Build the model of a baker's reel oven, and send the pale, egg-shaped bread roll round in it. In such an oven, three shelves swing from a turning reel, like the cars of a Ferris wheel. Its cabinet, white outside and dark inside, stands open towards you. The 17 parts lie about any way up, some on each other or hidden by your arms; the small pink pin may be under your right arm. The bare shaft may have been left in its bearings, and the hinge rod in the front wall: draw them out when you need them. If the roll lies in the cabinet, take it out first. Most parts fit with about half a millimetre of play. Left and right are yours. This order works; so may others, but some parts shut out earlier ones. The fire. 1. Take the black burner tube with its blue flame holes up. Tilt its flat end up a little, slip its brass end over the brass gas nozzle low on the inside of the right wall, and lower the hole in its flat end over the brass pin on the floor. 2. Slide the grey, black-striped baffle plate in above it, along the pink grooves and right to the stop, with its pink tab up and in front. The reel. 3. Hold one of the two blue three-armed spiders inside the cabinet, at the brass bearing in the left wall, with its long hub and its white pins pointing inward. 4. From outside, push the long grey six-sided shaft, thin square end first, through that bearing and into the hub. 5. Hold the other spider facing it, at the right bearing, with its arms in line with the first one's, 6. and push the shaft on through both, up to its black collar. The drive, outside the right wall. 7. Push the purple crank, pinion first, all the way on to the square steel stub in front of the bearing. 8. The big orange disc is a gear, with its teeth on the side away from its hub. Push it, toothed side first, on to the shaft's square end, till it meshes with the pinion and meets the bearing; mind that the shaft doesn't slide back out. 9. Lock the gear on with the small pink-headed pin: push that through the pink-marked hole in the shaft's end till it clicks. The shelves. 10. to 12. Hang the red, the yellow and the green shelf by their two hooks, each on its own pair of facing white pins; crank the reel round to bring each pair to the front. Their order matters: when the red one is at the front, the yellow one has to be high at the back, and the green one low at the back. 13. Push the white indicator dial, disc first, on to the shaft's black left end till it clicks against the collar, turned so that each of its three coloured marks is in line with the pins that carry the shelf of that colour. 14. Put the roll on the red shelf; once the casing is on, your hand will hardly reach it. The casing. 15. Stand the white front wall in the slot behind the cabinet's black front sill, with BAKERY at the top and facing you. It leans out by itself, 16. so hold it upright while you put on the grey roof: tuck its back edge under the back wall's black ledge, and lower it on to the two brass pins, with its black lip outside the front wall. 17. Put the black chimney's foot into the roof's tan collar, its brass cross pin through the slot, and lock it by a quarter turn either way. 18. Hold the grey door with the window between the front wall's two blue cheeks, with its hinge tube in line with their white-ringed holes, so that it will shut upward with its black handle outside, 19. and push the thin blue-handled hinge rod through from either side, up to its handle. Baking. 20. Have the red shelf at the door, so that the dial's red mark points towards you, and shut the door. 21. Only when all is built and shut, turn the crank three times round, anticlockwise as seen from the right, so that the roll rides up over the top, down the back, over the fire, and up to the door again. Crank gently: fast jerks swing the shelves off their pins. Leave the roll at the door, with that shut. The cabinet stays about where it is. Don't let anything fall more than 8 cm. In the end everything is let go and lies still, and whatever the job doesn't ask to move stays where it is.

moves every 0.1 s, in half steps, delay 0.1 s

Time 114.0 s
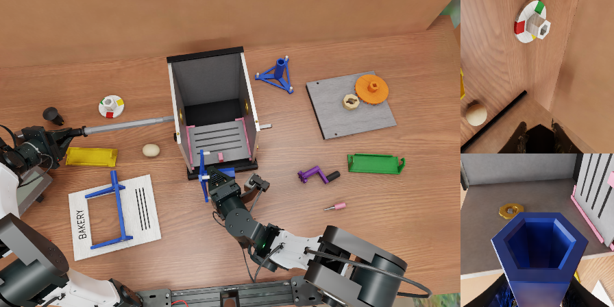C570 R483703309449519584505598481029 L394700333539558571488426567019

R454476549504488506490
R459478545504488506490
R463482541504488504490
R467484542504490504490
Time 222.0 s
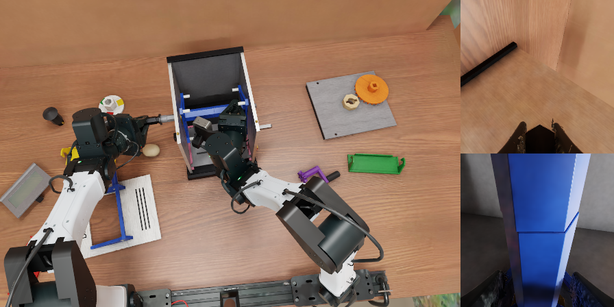C570 R500699351510520597496402520041 L442700342537557574489424564019

L520500499498506494500
L518500497500506496500
L518500499500506496500
L518500499500506496500
L516500497498506496500
L516500497498506494500
L516500499500506496500
L516500497500506496500
L516500497498506496500
L516500497498506496500
L516500499500506494500
L516500499500506496500
L516500497498506496500
L516500497498506496500
L516500499500506496500
L516500499500506496500
L516500497498506496500
L516500497498506496500
L516500499500506496500
L516500499500506496500
L516500497498506496500
L516500497498506496500
L516500499500506496500
L516500499500506496500
L516500497498506496500
L522500500498506494500
L530500500498506494500
L536500501498506494500
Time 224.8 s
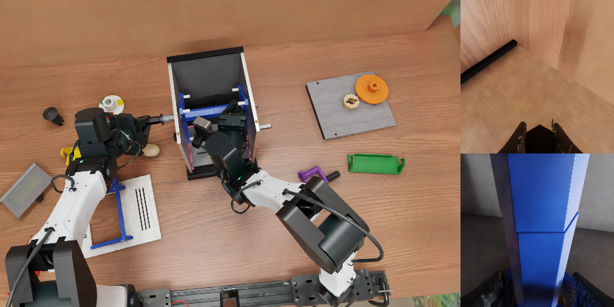C570 R500699351510520597496402520042 L443700342537557573488425565019

L538500503500506494500
L536500503500506494500
L528502502498506494500
L526502500498504496500
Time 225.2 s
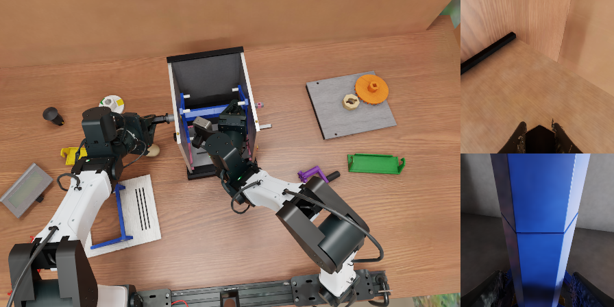C570 R500699351510520597496402520042 L447700342538557573488424564019

L526500502498504496500
L522500502
L516500501
L512498501
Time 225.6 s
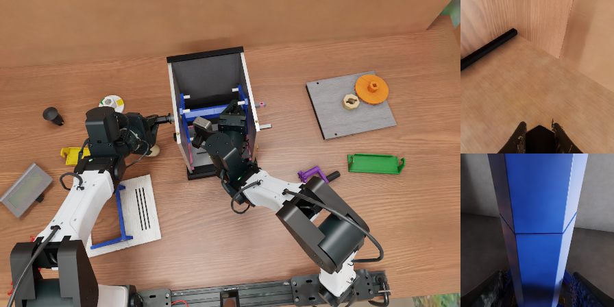C570 R500699351510520597496402520042 L448700342538557573488425565019

L508498501
L510498501
L510498501
L510498501
L510498501
L510498501
L510498501
L510498501
L508498501
L508498501
L508498501
L508498501
L508498501
L508498501
L508498501
L508498501
R500500496 L508498501502504498524
R501500492 L508498501502504498524
R503498480 L498500502500498502513
R506498468 L482506505499492508500
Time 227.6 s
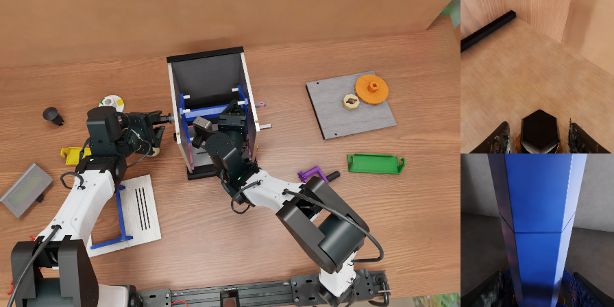C570 R500699351510520597496402520042 L452699342545555571488425565041

R510496451 L475508506499488510500
R512484441 L473512506499488510500
R515480431 L472510502499488512500
R517480425 L470508500499488512500
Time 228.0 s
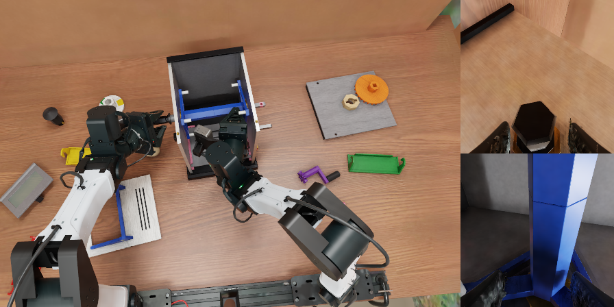C570 R500700345509521597495402521042 L453698342547554570488425565041

R522476417 L465500491499486512500
R526476412502504504500 L457494481499486512500
R529476408502506506500 L448486474497488510500
R529474408502506506500 L442478468495490510500
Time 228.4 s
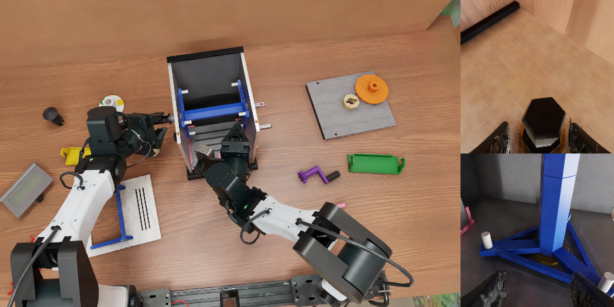C570 R502699332508522597493403522042 L453698340548555569488427567041

R525478436503506508500 L443484478497488512500
R531476438503506514500 L442486492495492510494
R537480429499504518500 L438486497490496505494
R530480440501504518500 L440488504493494508488
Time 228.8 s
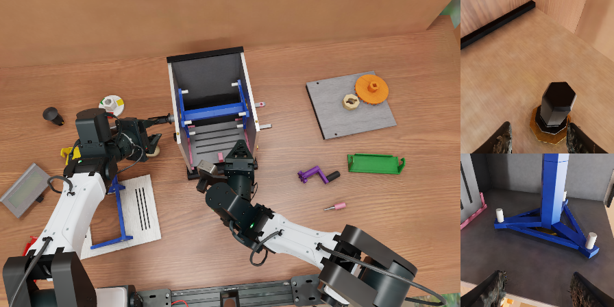C570 R504697321508523597494403524042 L449697336550559564486433573038

R534472448498502532500 L441506512486498505488
R544482447491502535500 L439526510472502500488
R549482455487500547500 L433532513468502498488
R544486473484498555500 L437528515472504498488
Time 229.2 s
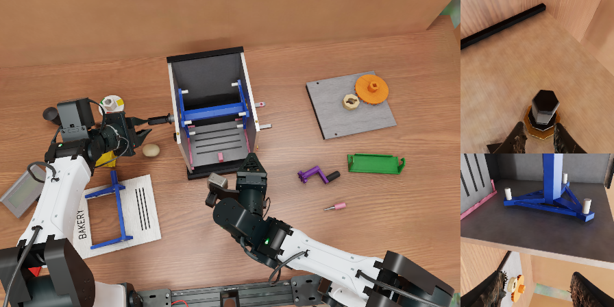C570 R510693312506528596503404528042 L444696336556563554483446582019

R540498499480498557500 L455520515478504500491
R539510515476498554500 L465518513482504505493
R535514519476496552500 L477518506487502509495
R531514516474494550500 L482518505491500511500
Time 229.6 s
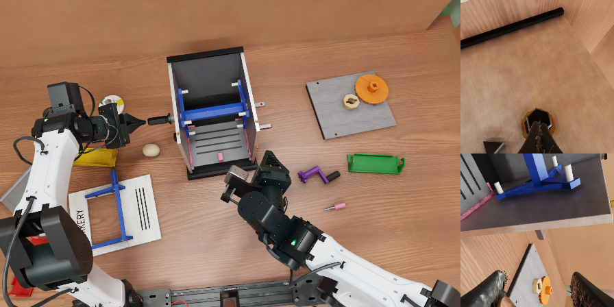C570 R518690313499536593530411535042 L441697339563566541483460590001

R527510510476492550500 L484520499493498514500
R524504506478490553500 L482522499493496514500
R522494500480490557500 L482524497493496514500
R523490494482488557500 L482524497493496514500
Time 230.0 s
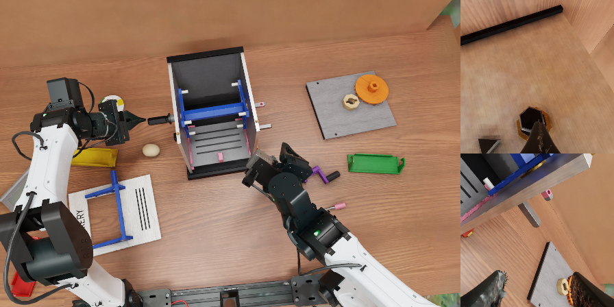C570 R527690317491544589551425542042 L441697340564565540483461590000

R519484487484488557500 L480524495493496514500
R515478483486486557500 L478524494493496514500
R512474475488486557500 L478524494493496514500
R510468471490484557500 L478524494493496514500
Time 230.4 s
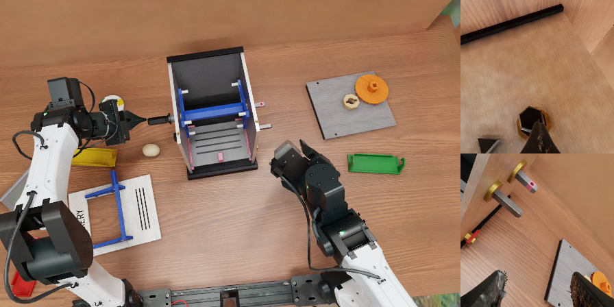C570 R535687318480546586569444546042 L442697340564566540483461591000

R509460465494484558500 L478524494493494514500
R507456458494482558500 L478524496495494514500
R501454452496480556500 L478524494495496514500
R494454451498480552500 L478524494493496514500
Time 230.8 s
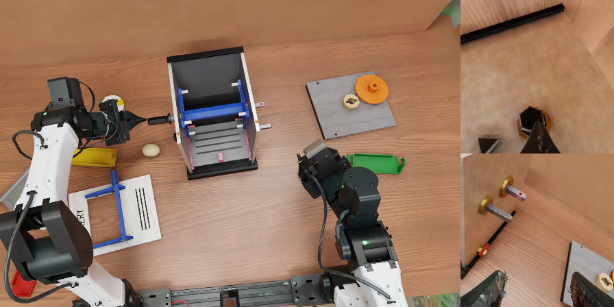C570 R541681314468541585582466547042 L442697340564566540483462591000

R487458455501480544500 L478524494495494516500
R485466459499480536500 L478524496495494516500
R487474465498482530500 L478526494493494516500
R486478469498484524500 L478526494495494516500
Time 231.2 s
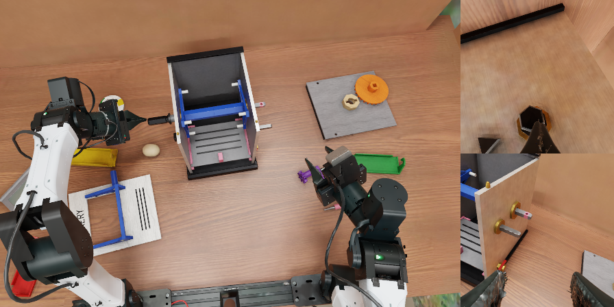C570 R543674309457532585585482550042 L442697340564565540483462591000

R486480471499488520500 L478524496495494516500
R488478473501490518500 L476526494495494516500
R491482479501492512500 L476524494495494516500
R493484481501492512500 L476526494495494516500
